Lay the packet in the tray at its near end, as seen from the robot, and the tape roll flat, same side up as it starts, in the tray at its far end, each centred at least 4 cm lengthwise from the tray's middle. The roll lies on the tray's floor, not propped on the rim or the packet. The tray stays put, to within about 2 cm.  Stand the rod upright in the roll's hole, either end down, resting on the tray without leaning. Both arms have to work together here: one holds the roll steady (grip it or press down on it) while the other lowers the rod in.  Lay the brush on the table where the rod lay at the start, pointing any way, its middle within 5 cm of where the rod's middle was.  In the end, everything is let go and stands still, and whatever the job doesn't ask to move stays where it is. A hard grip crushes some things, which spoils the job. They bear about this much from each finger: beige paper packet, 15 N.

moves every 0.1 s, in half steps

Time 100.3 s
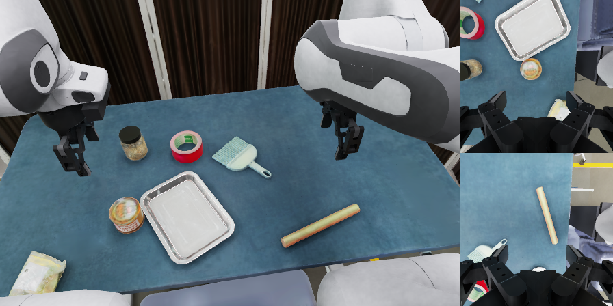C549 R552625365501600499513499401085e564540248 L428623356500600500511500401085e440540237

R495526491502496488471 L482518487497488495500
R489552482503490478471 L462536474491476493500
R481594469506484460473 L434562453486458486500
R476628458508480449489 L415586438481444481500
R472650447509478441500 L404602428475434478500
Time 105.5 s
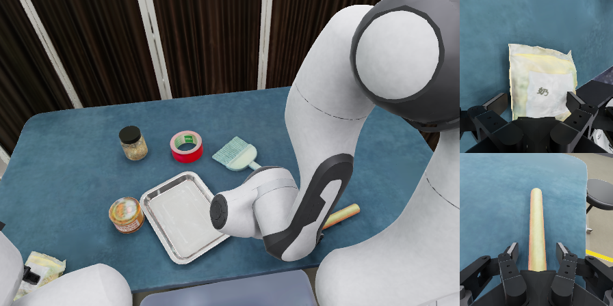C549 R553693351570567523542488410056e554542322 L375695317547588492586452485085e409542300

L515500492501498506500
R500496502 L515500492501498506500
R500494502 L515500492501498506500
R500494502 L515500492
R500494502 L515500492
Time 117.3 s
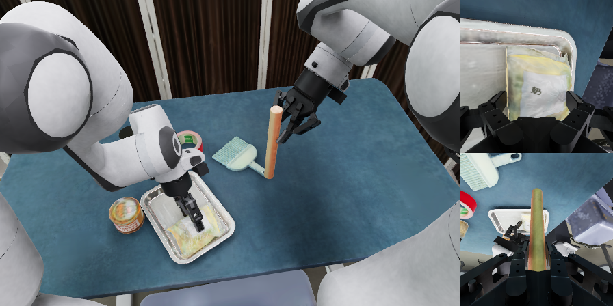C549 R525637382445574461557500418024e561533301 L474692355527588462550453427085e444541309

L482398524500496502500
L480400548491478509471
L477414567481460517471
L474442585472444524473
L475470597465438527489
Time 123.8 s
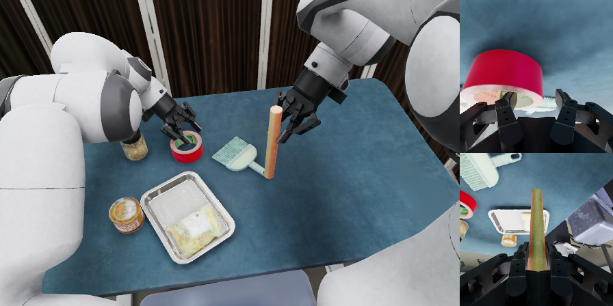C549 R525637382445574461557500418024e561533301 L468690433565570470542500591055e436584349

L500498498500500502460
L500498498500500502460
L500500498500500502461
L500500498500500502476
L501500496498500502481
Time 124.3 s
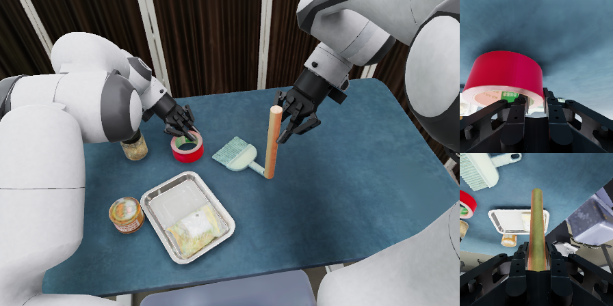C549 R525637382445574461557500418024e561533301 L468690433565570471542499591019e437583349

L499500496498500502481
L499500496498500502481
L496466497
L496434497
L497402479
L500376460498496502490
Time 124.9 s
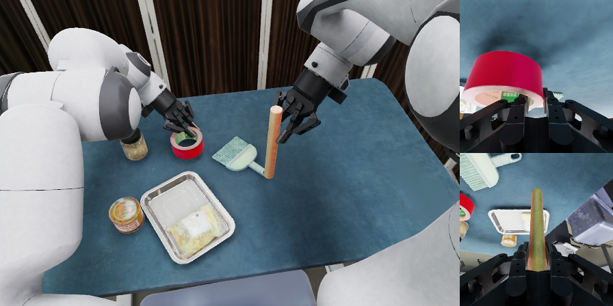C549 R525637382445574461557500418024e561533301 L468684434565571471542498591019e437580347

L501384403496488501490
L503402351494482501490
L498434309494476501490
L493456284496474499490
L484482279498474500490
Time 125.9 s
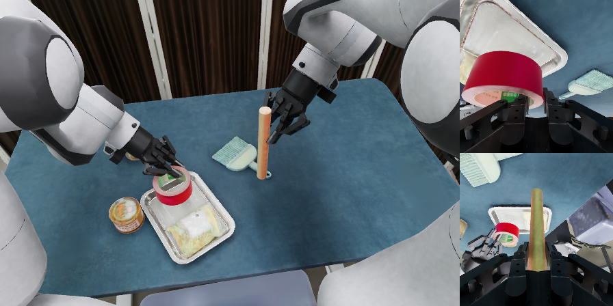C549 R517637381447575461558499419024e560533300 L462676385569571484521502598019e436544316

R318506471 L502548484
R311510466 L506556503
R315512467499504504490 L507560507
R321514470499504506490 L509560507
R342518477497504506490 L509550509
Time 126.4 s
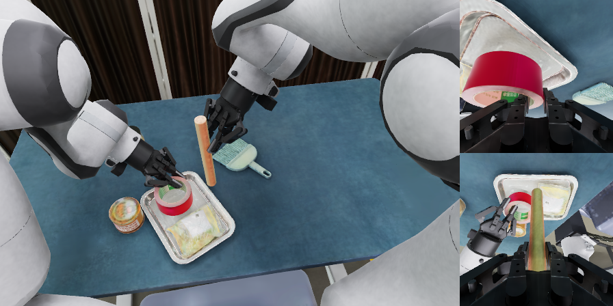C549 R482638375448576462559500419024e554534300 L462685383569571485519501598019e437546319

R358522486495504505490 L508540513
R377524497495504505490 L508524515
R386526504495506507490 L508514513
R418520509495504507490 L508508513
R448514510495504507490 L508506511
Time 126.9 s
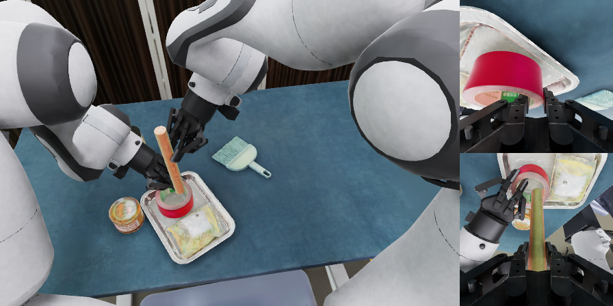C549 R463642372448576462559500419024e549535305 L462688383568571485520502598019e437548322

R470508511495504507490 L508506511
R482502511497506508490 L509506509
R485500508497506506490 L507506507
R487498508497504506490 L503506507
R489500504497502506490 L499504504
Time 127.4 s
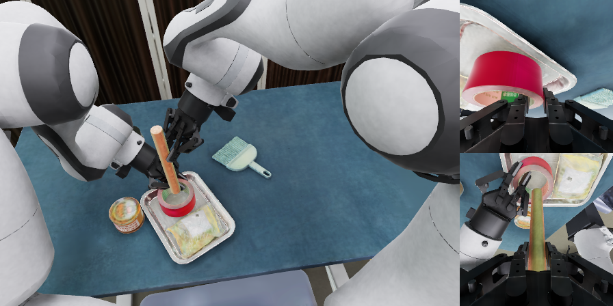C549 R461642373446575462557500418024e548536307 L463689384569571485520500598019e437549323

R491502505
R493504503
R496504499
hold
hold
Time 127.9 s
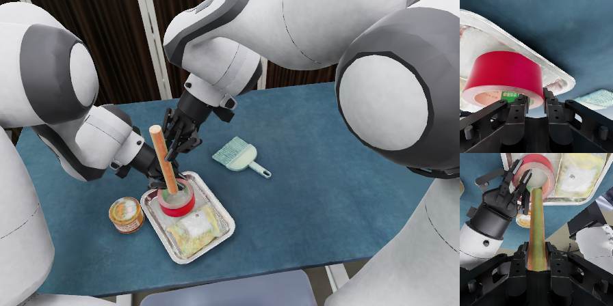C549 R460643373445574462557500418024e547537308 L463689385569571485520500598019e437550324

hold
R502496498
R502496498
R502498498
R502498498
R502498498
R502498498
R502516498
R502536498
R500552498
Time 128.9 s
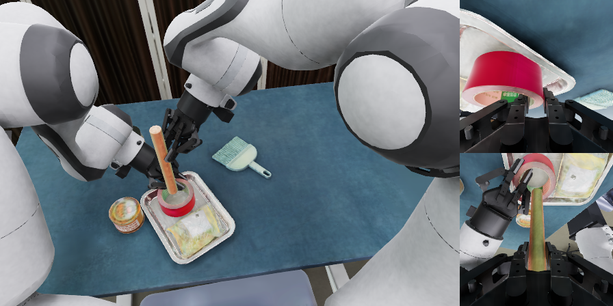C549 R460644373445574461558500418024e547537309 L463689385569571485520500598019e437550324

R502566500
R502572500
R502572500
R500560498
R500550498
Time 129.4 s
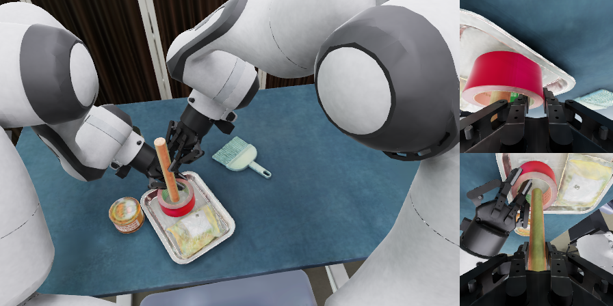C549 R460654374445573460558500419024e545539314 L463689385569571485520500598019e437550324

R501540496
R501536496
R501526496
R501520496
R501514496
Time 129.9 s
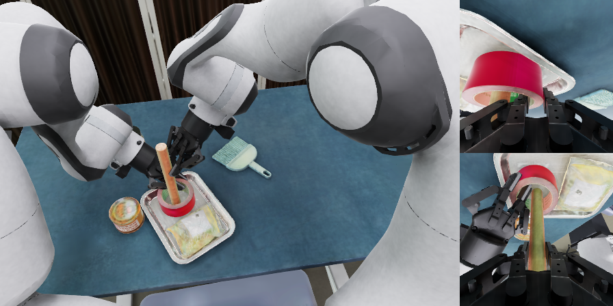C549 R460658374445573460558500419024e543541316 L463689385569571485520500598019e437549324

R501512496
R501510496
R501506496
R501504496
hold
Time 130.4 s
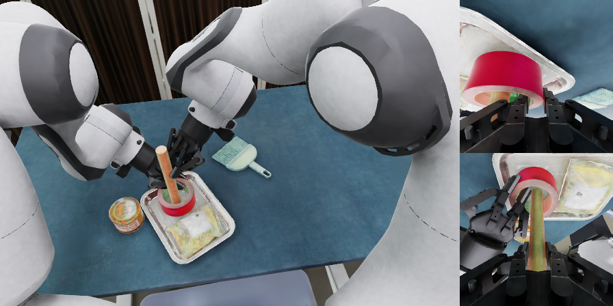C549 R460660373445574461558500418024e543541316 L463689385569570485521500598019e437549324

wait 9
R500500500
R500502500
R500504500
R500504500
R500504500
R500504500500500500540
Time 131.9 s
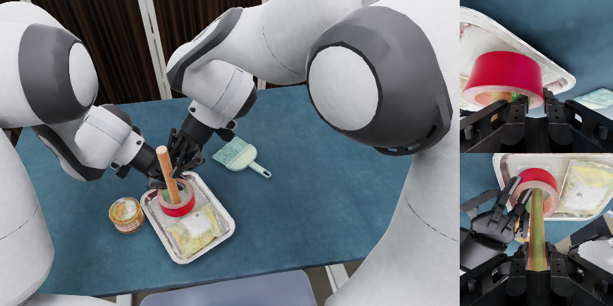C549 R460660374445574462557500418024e543541316 L463689385569570485520500598019e437549323

R500504500500500498540
R500504500500500498540
R500504500500500498531
R500504500500502498518 L500500500500500500514
R500504500500502498505 L500500500500500500513
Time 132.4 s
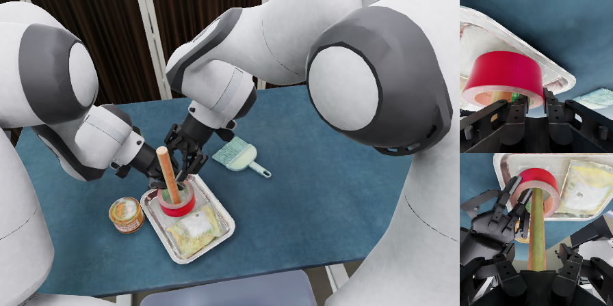C549 R460660374445574462557501418066e543540316 L463689385569570485521500598023e437549323

R513488506 L500500500500500500513
R524472514 L500502500500500500505
R535456522
R542442527
R554428531 L498484502
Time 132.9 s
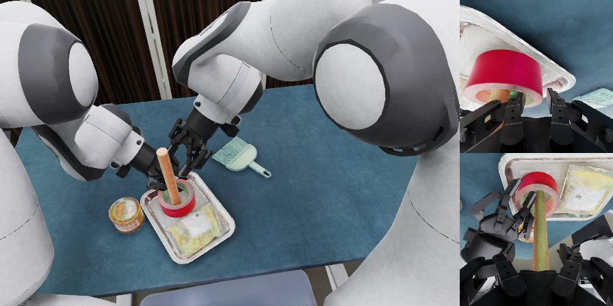C549 R463656377443574463556502417066e545540315 L463688385569570486520500598032e437549323

R561422534 L497464504
R576414544499492496500 L493446505
R587410552499488494500 L489436504
R593442553505468493490 L469428501
R591476551511450494490 L450424498497504504500
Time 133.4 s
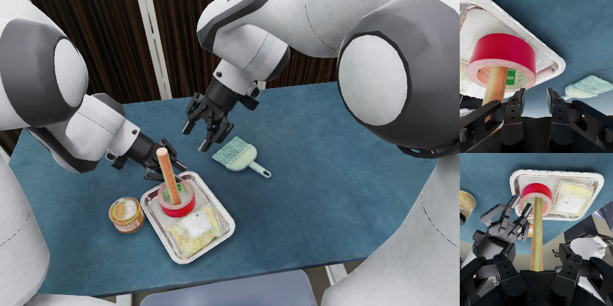C549 R477643385446574461562504422060e550538313 L462679387571569487518499598032e436545318

R583518541517432495492 L427414499497504504500
R571546537517424493500 L411404502497504504500
R563564538517420493500 L410408506499504504500
R560570542517418493500 L416414509499504504500
R564566544517416493500 L442446507499506504500
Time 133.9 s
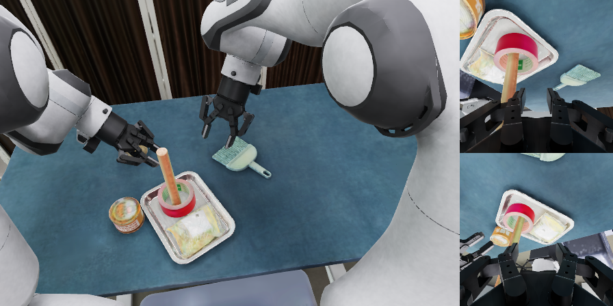C549 R490651390468582452591512460056e549542321 L449661388571569488518498598032e432540309

R564562544517416493500 L465476503497506506500
R564556542517416493500 L484500501497506506500
R564554542519418493500 L490510498495506505500
R564552541520418491500 L490512498495506505500
R566552543522418491500 L490512498495506505500
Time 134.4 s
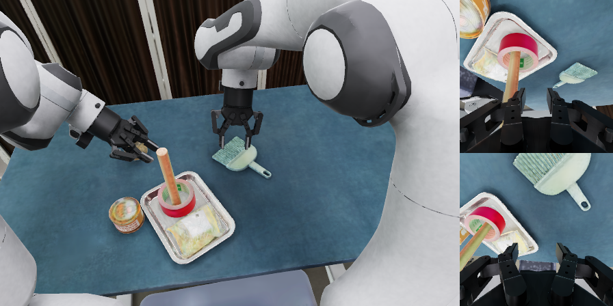C549 R502662395494588453598513512056e546546329 L447659388571570488518499598032e431539307

R564554544522418491500 L490510502497506506500
R566556545523420494500 L491508505
R566558541523420494500 L493506509
R569558535521422493500 L495506507
R564548528520430491500 L495506505
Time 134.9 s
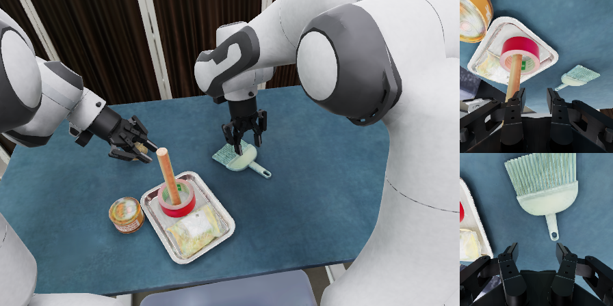C549 R512673403515594469580507559056e545548330 L446659388569571486520500598032e431540307

R557540523517440493500 L498506502
R542522517511460494500
R531508511507476493500
R525496510505488493500
R522492512505492493500 L500496498
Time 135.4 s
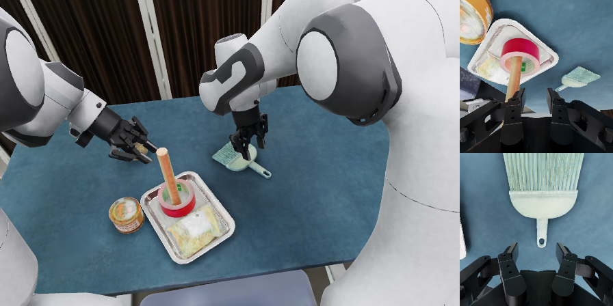C549 R515678404520595477567504574056e545548330 L446660388569571485520501598032e431540309

R521492509505494493500
R521492509505494493500
R517492507505496495500
R514492504
R510494500
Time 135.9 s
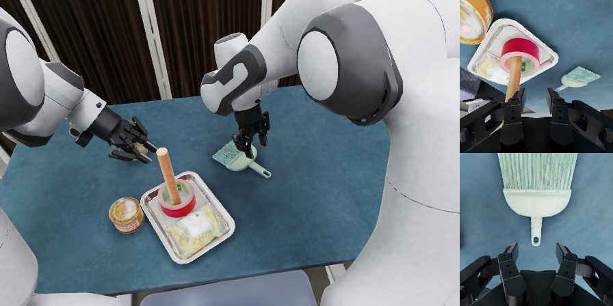C549 R518677405523595480565501576056e546548330 L446660389569571485520501598032e431540309

R505496497
hold
hold
hold
hold
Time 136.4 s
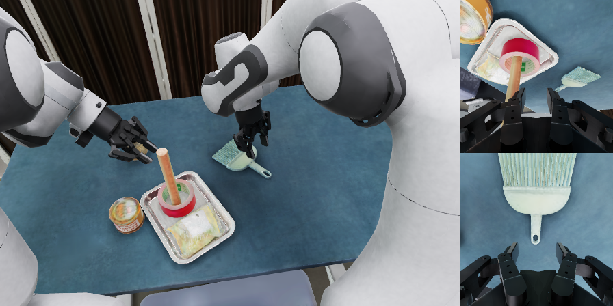C549 R518677405523595480565500576056e546547329 L445660389569571485520501598032e431540309

hold
hold
hold
R500532502
R498562500
R498582500
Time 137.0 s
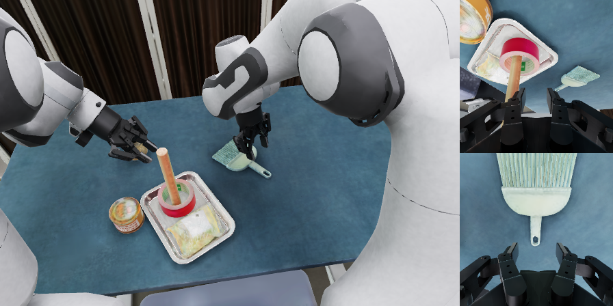C549 R518679405523595481565499576056e545548330 L446660389569571485520500598032e431540308

R498596500
R498586502
R497572506
R497550508
R494534511
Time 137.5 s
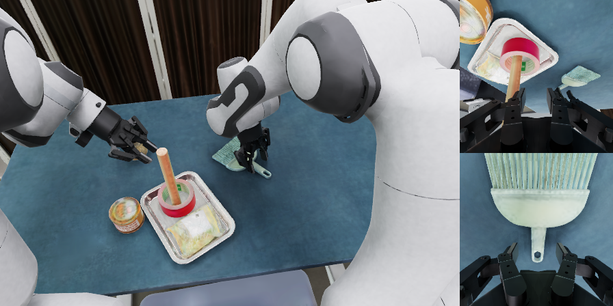C549 R519692403523595480565500576056e544552336 L446660388569571485521500598032e431540308

R494520513
R494514513
R494510513
R494510513
R496510514
R496510514
R496510514
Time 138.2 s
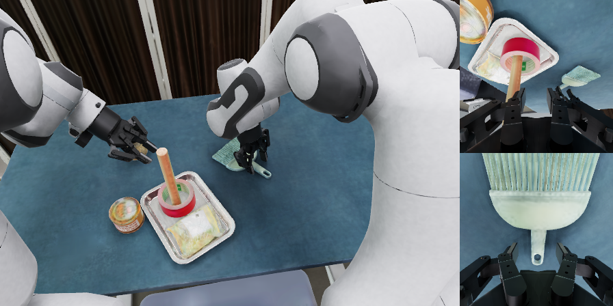C549 R518693404523595481565500576056e543553336 L445660388569571485521500598032e431540308

R496510512
R497508508
R499504504
R500500500
R501496496
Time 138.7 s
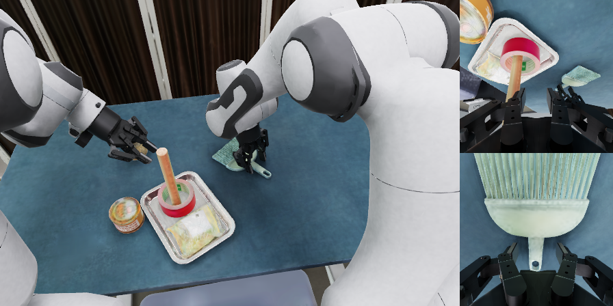C549 R518695405523595480565500576056e543555338 L445660388569571485521500598032e431540308

R503494496
R503494496
R501494496
R501494496
R501494496
R501494496
R501494496
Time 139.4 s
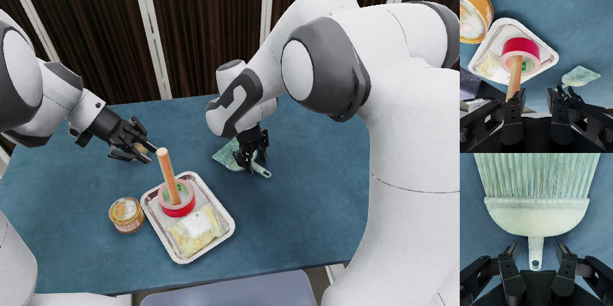C549 R518695405523595480565500576056e543555338 L445660388569571485521500598032e431540308

R500494498500502500460
R501494496500502500460
R501496496500500500460
R499500496500500500462
R499502496500500500478
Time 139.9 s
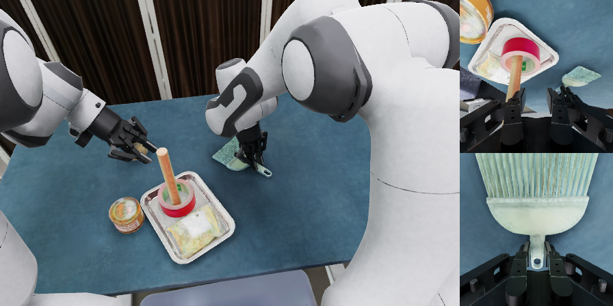C549 R518694405524595480565500576020e543555338 L445660388569571485521500598032e431540308

R501502496500500500480
R501502496500500500480
R501502496498500500480
R501470496
R500440498
R512412486
R522396473
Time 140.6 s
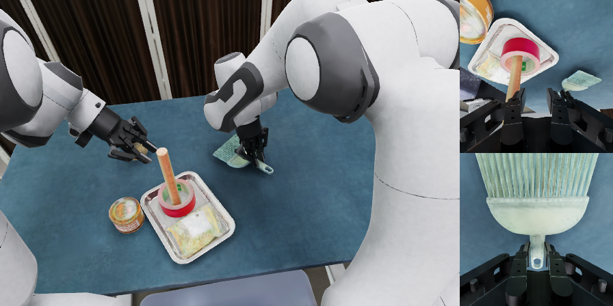C549 R519687404526594479566499576020e544551334 L445660388569571485521500598032e431540308

R555420434
R585452396499500506490
R610482367499498508490
R620498357499498508490
R622500357501498508490
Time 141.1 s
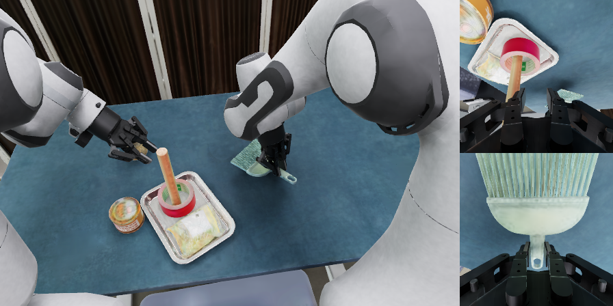C549 R535680386526594478566499575020e551540318 L446660388569571485521500598032e431540308

R621496361503498509490
R618492367505496507490
R619490371505496505490
R615490376505496505490
R610490382505496505490
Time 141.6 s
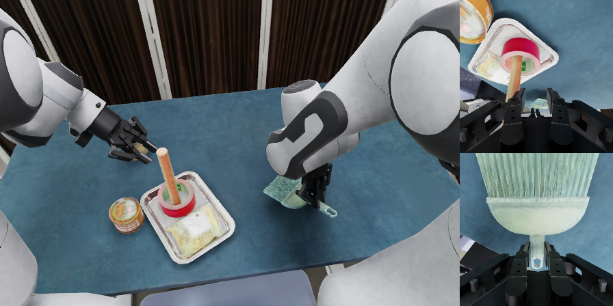C549 R558681361525594476567501574020e558533300 L446660388569571485521500598032e431540308

R585508410507496507490
R563526435507496507490
R531546470507494505490
R511562494503496505490
R501562508
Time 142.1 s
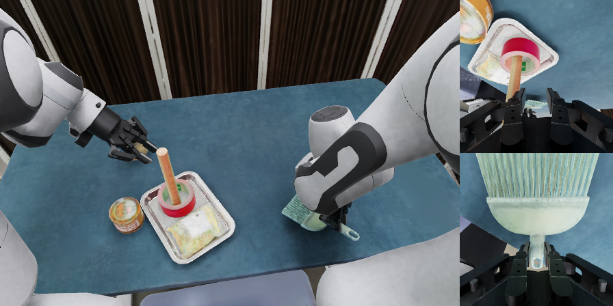C549 R567686349525595480565499576020e561532292 L446660388569571485521500598032e431540308

R498564514
R500556514
R503546519
R504530523
R506520525
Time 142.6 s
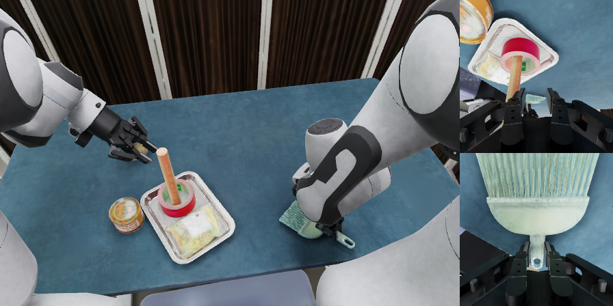C549 R566693348524595479565500576020e561534302 L445660388569571486521500598032e431540308

R506512525
R506510525
R506510523
R506510523
R505510519
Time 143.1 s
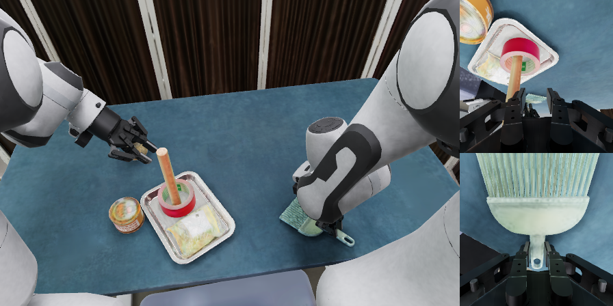C549 R567693350524595480566500576020e561534303 L445660388569571486521500598032e431540308

R504510513
R501508506
R500504502
hold
hold
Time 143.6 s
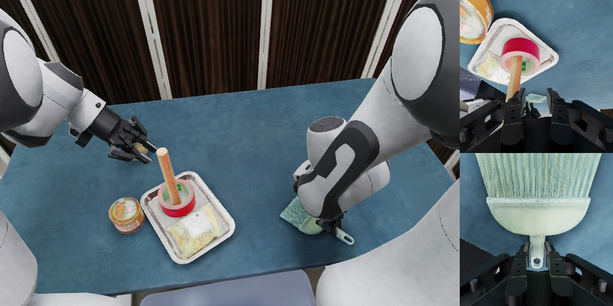C549 R567694351523595479566500575020e561535306 L445660388569571486521500598032e431540308

hold
R498498500502498500536
R498498500502498500536
R498498500502500500536
R501498496500500500525
